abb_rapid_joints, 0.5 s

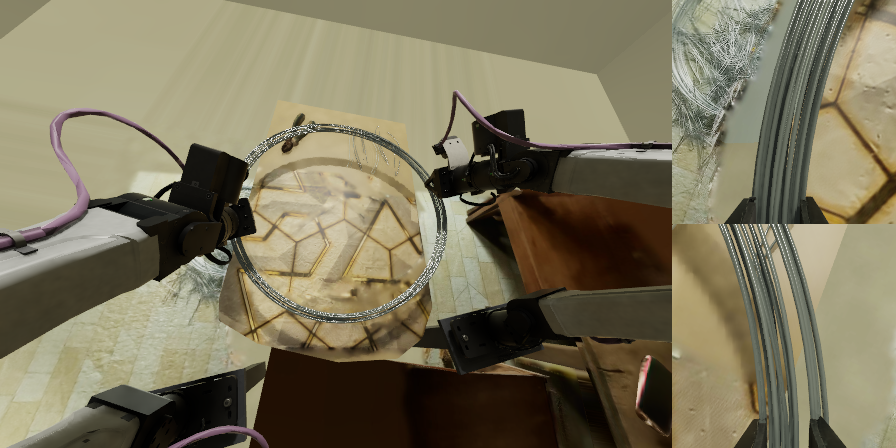R joints 4 84 42 -16 -1 -2, 345 -280 85, 54 6 -84, 11 -99 0, 16. L joints -28 83 42 -20 -18 -29, 315 204 88, 56 6 -83, 11 -99 0, 16. Camera 60 79 504, 44 -19 -88, -21 -97 11
T_ROB_R: MoveAbsJ [4.2,83.5,42.5,-16.1,-1.0,-1.7], vmax, fine, tool0;
T_ROB_R: g_MoveTo 15.9;
T_ROB_L: MoveAbsJ [-27.5,83.2,42.5,-20.0,-18.0,-29.1], vmax, fine, tool0;
T_ROB_L: g_MoveTo 16.2;

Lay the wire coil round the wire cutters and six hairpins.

T_ROB_R: MoveAbsJ [-2.8,110.8,75.0,-21.0,-6.1,-6.3], vmax, fine, tool0;
T_ROB_R: g_MoveTo 0.0;
T_ROB_L: MoveAbsJ [-23.1,110.2,75.2,-24.0,-13.7,-24.8], vmax, fine, tool0;
T_ROB_L: g_MoveTo 0.0;
